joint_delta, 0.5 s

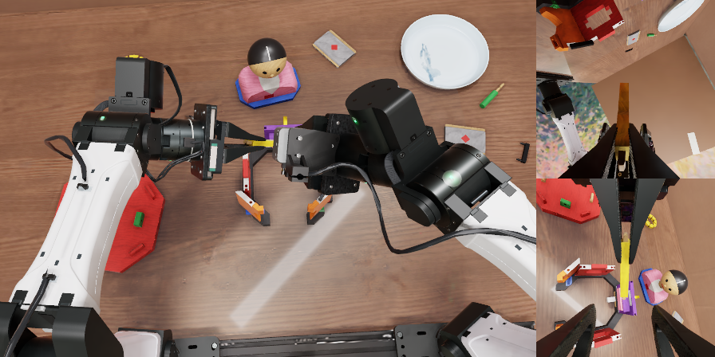R joints 36 75 67 -37 -15 -51, 282 2 252, 46 60 -66, 87 -14 48, 48. L joints -7 86 68 -48 62 -85, 298 64 240, 7 -91 -41, 87 -14 47, 9. Camera 30 52 850, 33 0 -94, -6 -100 -2

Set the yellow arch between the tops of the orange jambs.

R522531494542521527501 L500499499500500500491
